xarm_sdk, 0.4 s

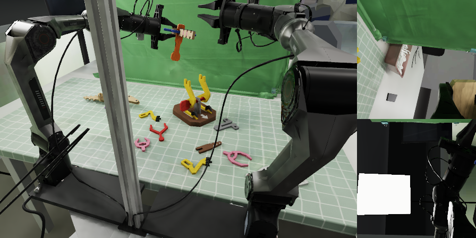R 273 -75 448, 46 89 2, 3 1 -100, 18. L 444 66 356, 72 -64 -25, 23 -12 97, 24. Camera -390 -207 531, 81 25 -54, 29 -96 0
right.set_servo_cartesian([273.1, -75.0, 448.0, -88.6, -1.0, -27.2])
right.set_gripper_position(149)
left.set_servo_cartesian([443.6, 66.4, 356.4, 104.5, 3.7, 49.2])
left.set_gripper_position(204)

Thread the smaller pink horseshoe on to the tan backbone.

right.set_servo_cartesian([266.6, -81.5, 440.9, -90.3, -4.6, -26.7])
right.set_gripper_position(307)
left.set_servo_cartesian([463.5, 82.5, 341.4, 105.4, -3.9, 53.8])
left.set_gripper_position(0)
